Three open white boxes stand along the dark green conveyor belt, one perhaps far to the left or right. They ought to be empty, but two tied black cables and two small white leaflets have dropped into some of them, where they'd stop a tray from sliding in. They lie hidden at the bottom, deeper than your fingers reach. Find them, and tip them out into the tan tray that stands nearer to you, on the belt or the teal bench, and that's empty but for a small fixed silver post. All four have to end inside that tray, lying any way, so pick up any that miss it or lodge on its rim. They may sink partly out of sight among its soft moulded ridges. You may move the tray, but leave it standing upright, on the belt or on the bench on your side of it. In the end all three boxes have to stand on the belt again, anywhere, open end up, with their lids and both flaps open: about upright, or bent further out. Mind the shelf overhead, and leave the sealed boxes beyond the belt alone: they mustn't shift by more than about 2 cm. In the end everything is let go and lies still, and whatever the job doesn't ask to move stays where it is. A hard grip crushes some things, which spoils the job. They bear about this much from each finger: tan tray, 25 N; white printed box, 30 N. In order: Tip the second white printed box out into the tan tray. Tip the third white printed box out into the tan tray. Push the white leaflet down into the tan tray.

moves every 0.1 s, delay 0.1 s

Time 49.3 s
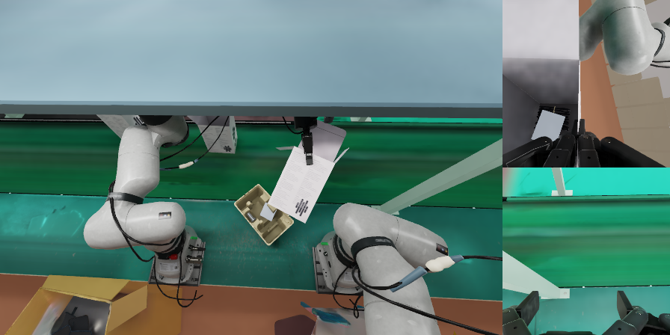C562 R676622303505586551600498493089e572586206 L547643329507540409476412459003e428617359

L502508465492487513497
L502510465492487512497
L500515467491487511497
L498519469491486510497e472498498
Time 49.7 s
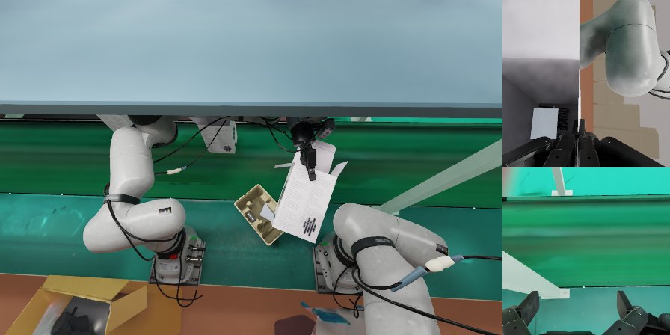C562 R676622303505586551600498493089e572586206 L548645317516532407497406467003e420618360

L493521471491486509497e468499497
L490520472492486508497
L485516474492487506497
L483514476492487505497
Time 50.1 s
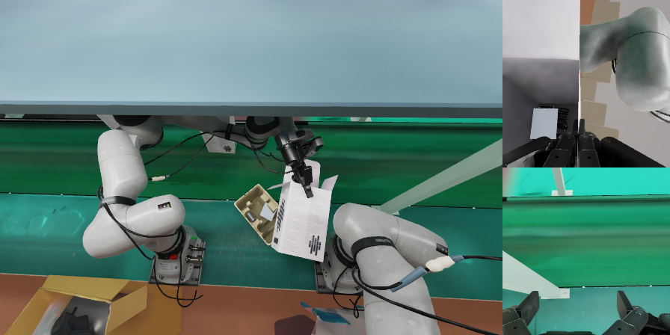C562 R676622303505586551600498493089e572586206 L546652305530523407514403480003e408618359

L478508478491487504497
L476504480491486503497
L472498481491487503497e452500481
L470495481491487503497e452498477
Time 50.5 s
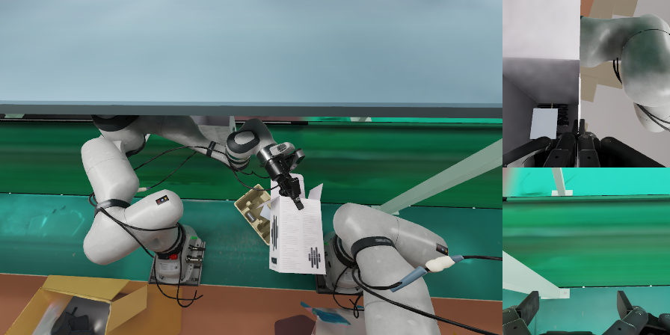C562 R676622303505586551600498493089e572586206 L538656297545515412521402495003e391622355

L470491482492489504497
L473489484492490505497
L483492490495494504497
L487494492494496504497
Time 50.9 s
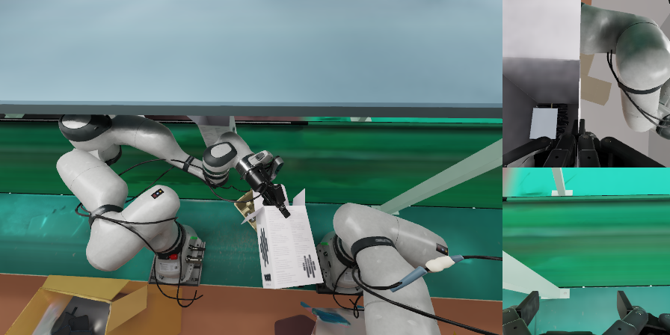C562 R676622303505586551600498493089e572586206 L527652289558507419526404510003e372621345

L489494491493497505497
L487493489492497505497
L490495494495497503497
L493496495496498503497e491493490
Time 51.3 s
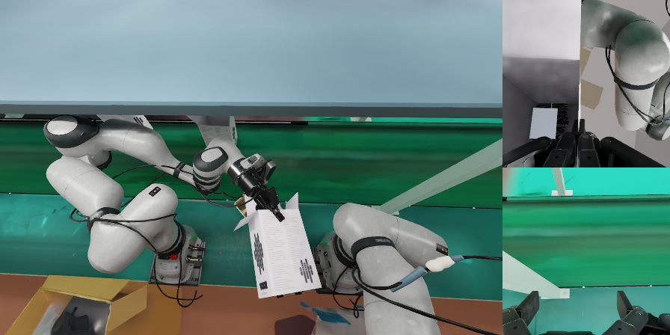C562 R676622303505586551600498493089e572586206 L521649286562503422530407521003e365621338

L496497495495499503497e496492494
L495497493495499504497
L494498496496498503497
L493497496496498503497
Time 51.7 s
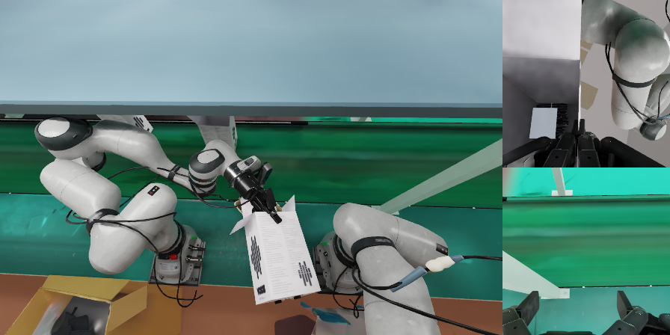C562 R676622303505586551600498493089e572586206 L519648284563501422533409526003e363619336

L494497495495498503497
L495497495495499503497
L497498497497499502497
hold
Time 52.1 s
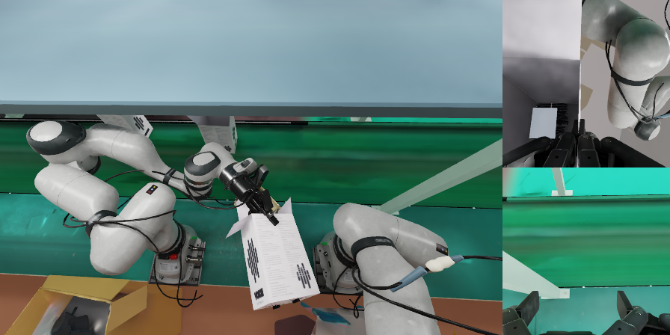C562 R676622303505586551600498493089e572586206 L517647282564498424535412531003e359619332

hold
hold
hold
hold
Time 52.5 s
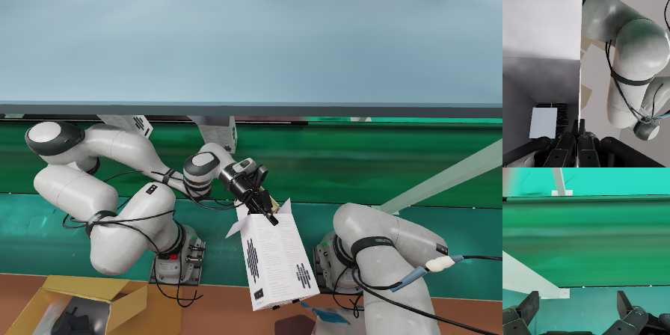C562 R676622303505586551600498493089e572586206 L516646282565498424535412532003e359619331

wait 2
L498497499494500503497
L495493499489500507497
L494490503486501505497
L495489509486501502497
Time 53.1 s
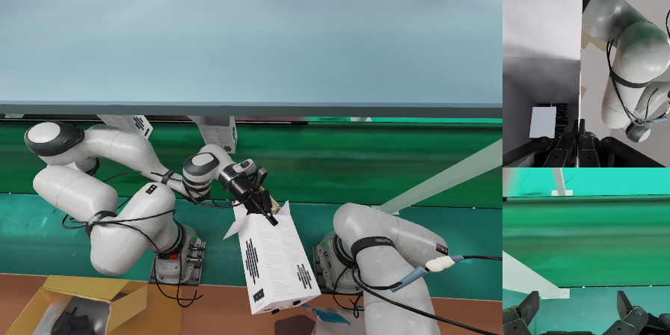C562 R676622303505586551600498493089e572586206 L516645282565494424541419541003e358619331

L497491513485502498497
L499493513485503497497
L498495513486504497497e508507510
L497495513486503497497e508502510
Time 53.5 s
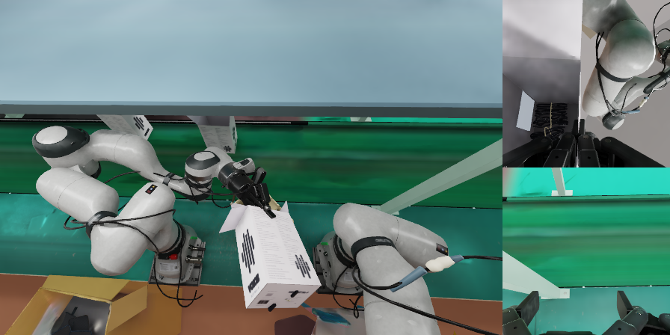C562 R676622303505586551600498493089e572586206 L514641286563477425542429557003e357625331

L495497512487503497497
L495498512486503497497
L497499507492502498497
L499500507492501498497e507501508
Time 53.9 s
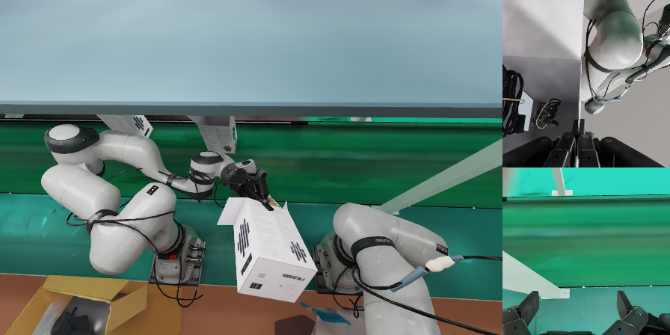C562 R676622303505586551600498493089e572586206 L513639291559463428542438567003e359627333

L498500506492501498497e508496508
L498501508491501498497
L499501506492502498497
L498500506492501498497
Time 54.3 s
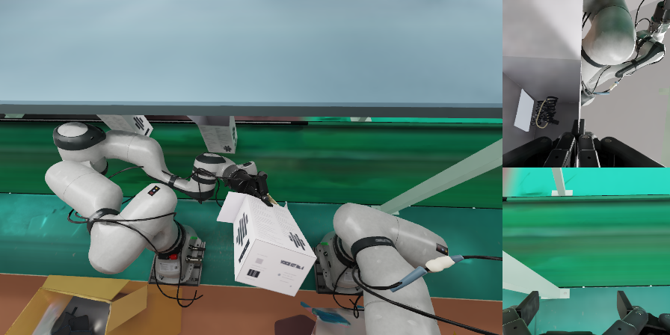C562 R676622303505586551600498493089e572586206 L512639294557452433542446573003e362628336

L498501507491501498497e506500506
L498501507491501499497e508495507
L499502503496501499497
L500503501
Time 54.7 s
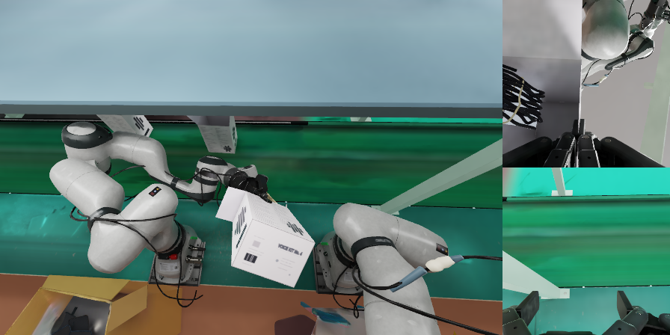C562 R676622303505586551600498493089e572586206 L512638296555443439542455579003e364630338

L499501501
hold
hold
hold
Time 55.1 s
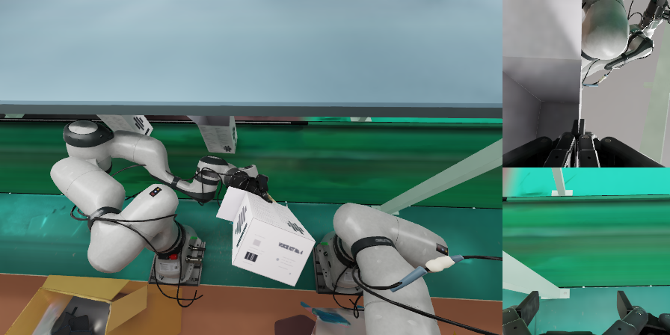C562 R676622303505586551600498493089e572586206 L512638297555443439542455579003e364630339

hold
hold
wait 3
L501491503506505500497
L502482507513510499497
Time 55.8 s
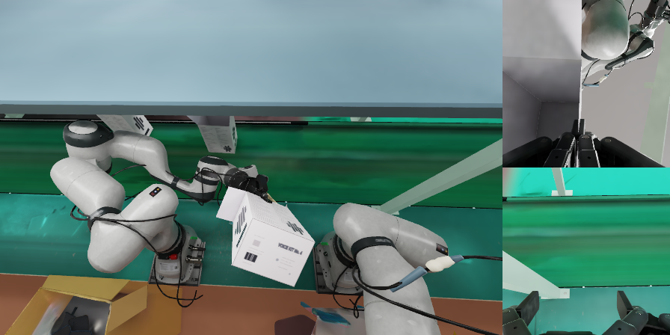C562 R676622303505586551600498493089e572586206 L512639296555443438542455579003e364630339

L507478510517513498497
L510481509516513496497
L513486508514512493497
L514488510514511492497
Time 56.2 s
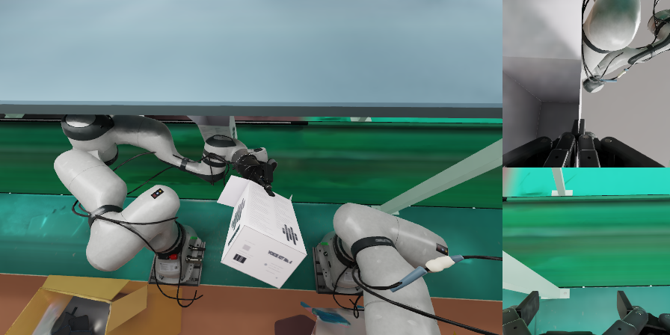C562 R676622303505586551600498493089e572586206 L514631299540458418551436558003e373621345

L515490511514510491497e537492520
L515492510514509491497e538492518
L516495510514508490497
L516496510514508489497
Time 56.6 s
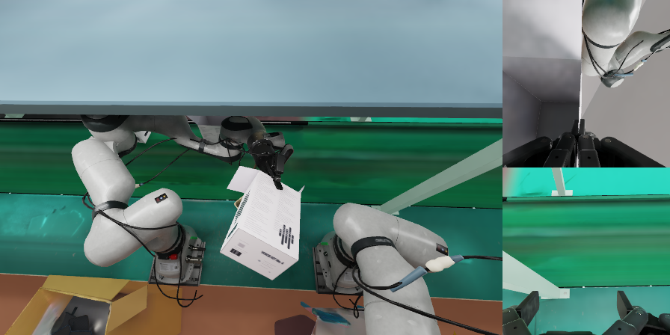C562 R676622303505586551600498493089e572586206 L519627303523472407548420535003e388618353

L515498511514507488497
L516499512514507487497
L515500513513506487497
L515501513513506487497
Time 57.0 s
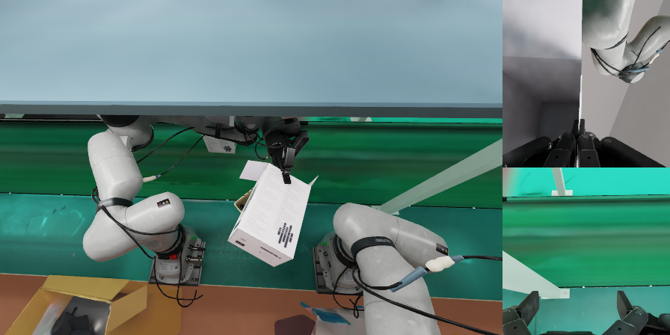C562 R676622303505586551600498493089e572586206 L524627307511488401537408516003e400617357

L515503515513505487497
L514504517513505486497
L514507520512505485497
L514508520511504485497
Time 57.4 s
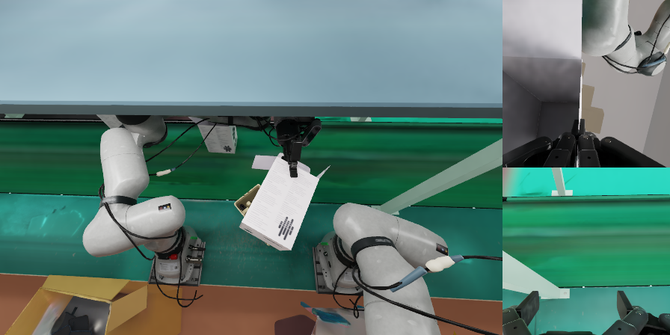C562 R676622303505586551600498493089e572586206 L530629314502508400516402492003e413616359

L514510522511504485497
L513510523511504485497
L513511524511504484497
L514512524511503484497
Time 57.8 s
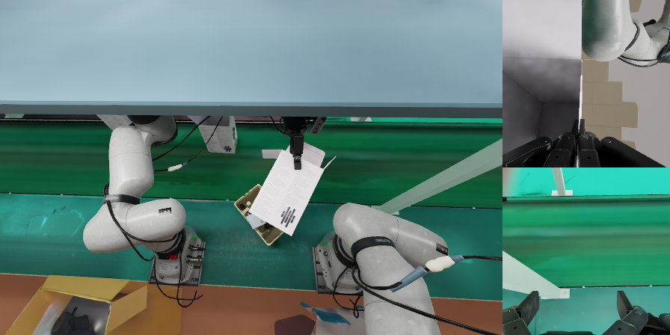C562 R676622303505586551600498493089e572586206 L535634323500525403493403475003e421615359

L513513524511503484497
L513512525511503484497
L514512525511503484497
L515513524511503484497
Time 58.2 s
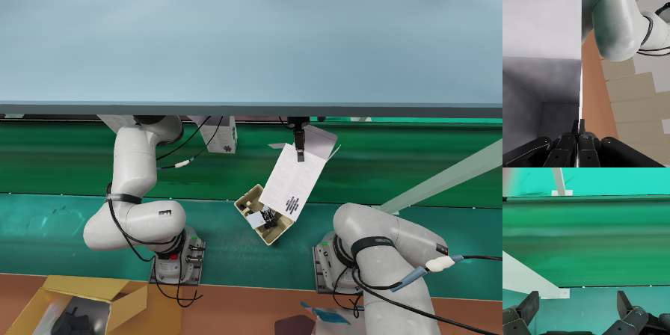C562 R676622303505586551600498493089e572586206 L540640334503541409470413460003e426615359

L514513524511503484497
L515512524511502484497
L516512523512503484497
L516512523512503485497
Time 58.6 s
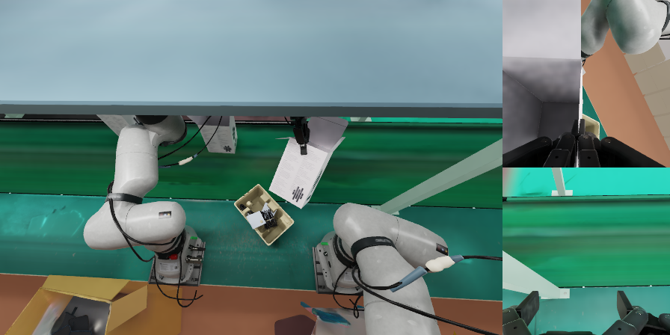C562 R676622303505586551600498493089e572586206 L545646344510554417450430448003e428615359

L517512523512503485497
L517511523513503485497
L517512522514504486497
L517512521514504487497
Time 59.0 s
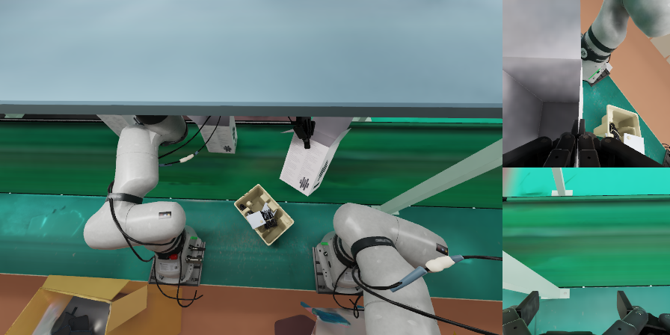C562 R676622303505586551600498493089e572586206 L551652354518567428435453440003e429615359

L518515521514504488497
L518518521515504488497
L516523519516505490497
L514522516514505492497
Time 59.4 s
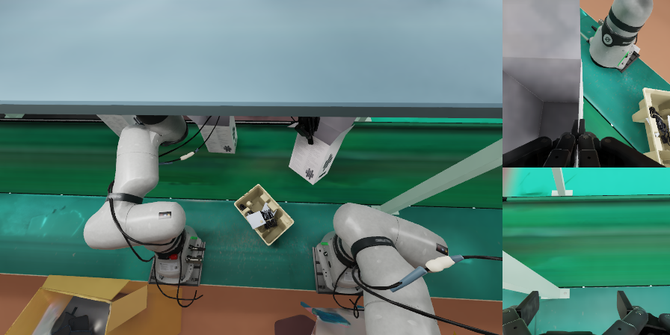C562 R676622303505586551600498493089e572586206 L557659364526577442425478437003e429615359

L510515510509503495497
L508510507506502497497
L507510505506502497497
L507512505506502497497
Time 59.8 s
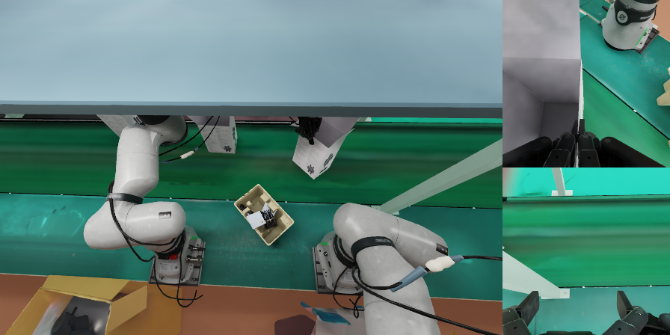C562 R676622303505586551600498493089e572586206 L560666368528583452421491439003e429615359

L506511504505502497497
L504506503503501498497
L503504501502501498497
L503505500502501499497
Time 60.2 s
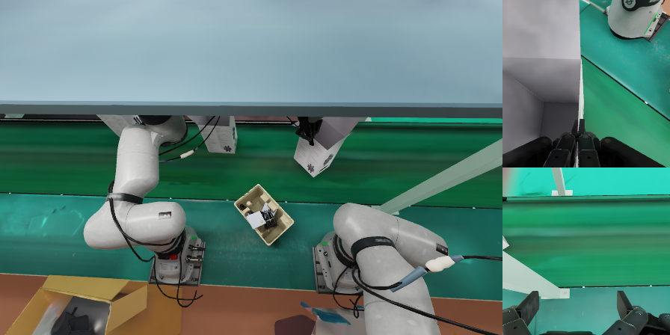C562 R676622303505586551600498493089e572586206 L561670370528585456420496440003e429616359

L503507500502501499497e500498499
L503506501502502498497
L503505501502502498497
L503503500
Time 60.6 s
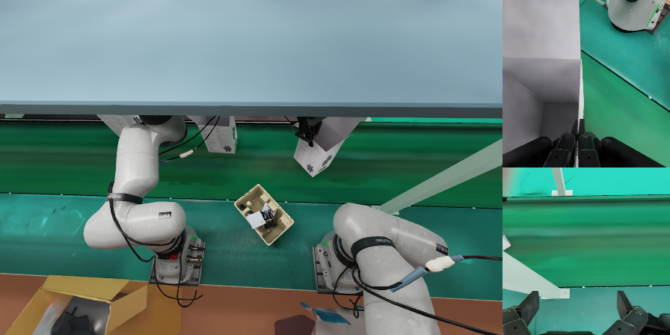C562 R676622303505586551600498493089e572586206 L561673371528586458419498442003e429616359

L503501499
L503501499
L502501500
L502500500
L502500500
hold
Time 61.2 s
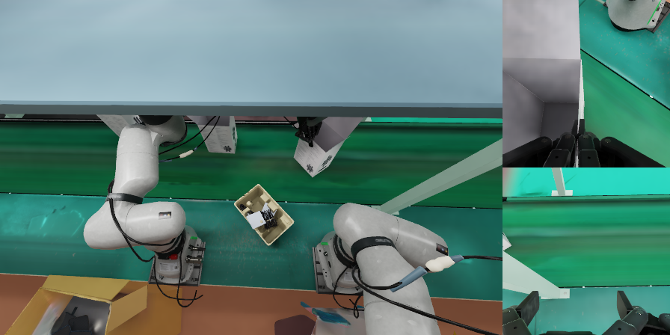C562 R676622303505586551600498493089e572586206 L562674371528587459418499442003e429616359

hold
hold
hold
L502500500500500500537
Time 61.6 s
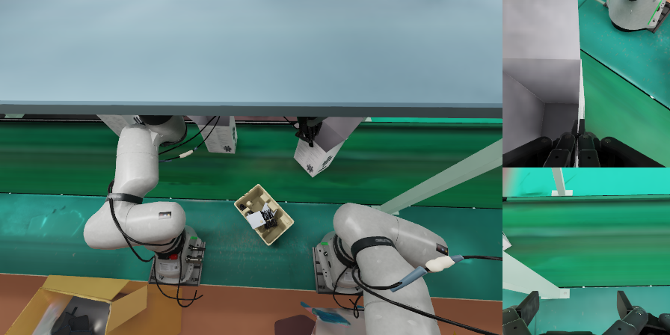C562 R676622303505586551600498493089e572586206 L562674371529586459418499442003e429616359

L504499499501501500537
L504494498499501499535
L504487496497500498526
L501481497496500498516
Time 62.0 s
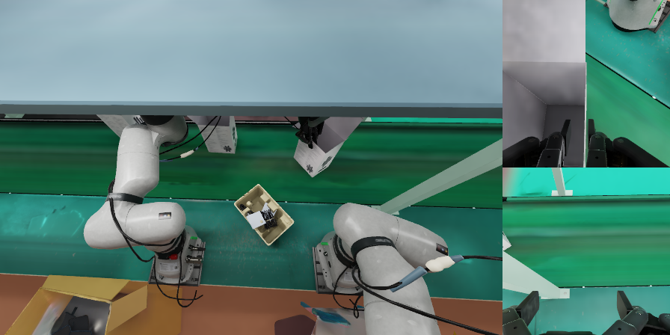C562 R676622303505586551600498493089e572586206 L563673370529586458418500443028e430616359

L500480496496500498507
L501479495496500498500
L501481495496500498500
L488483487495505499540
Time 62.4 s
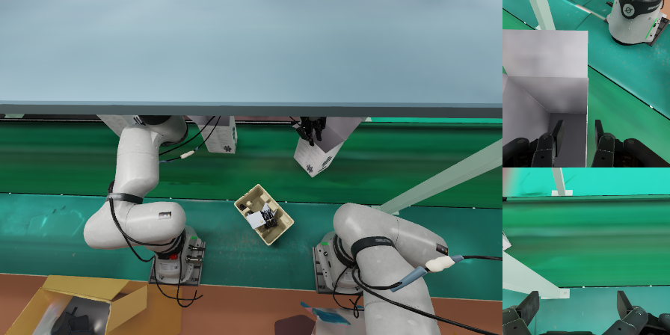C562 R676622303505586551600498493089e572586206 L564666370533583455418501442040e429615359

L477485479494510500540
L471486476494512501540
L471490477495512501537
L472495476495512502528
